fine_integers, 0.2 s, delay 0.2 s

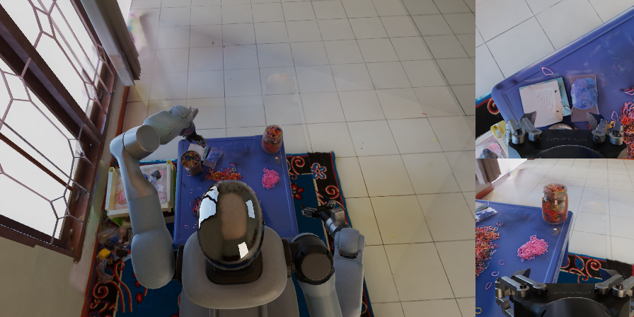R 299 -342 561, 78 19 -60, 24 -97 0, 104. L 643 164 514, 16 -11 -98, -52 -85 1, 78. Camera -139 -14 1738, 49 -1 -87, -6 -100 -2
29900,-34171,56091,-26975,-3291,-13585,10360,64289,16361,51396,29527,-8304,2853,7833

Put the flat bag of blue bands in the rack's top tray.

29900,-34171,56091,-26975,-3291,-13585,10360,64440,11932,46971,29334,-9032,2803,7842
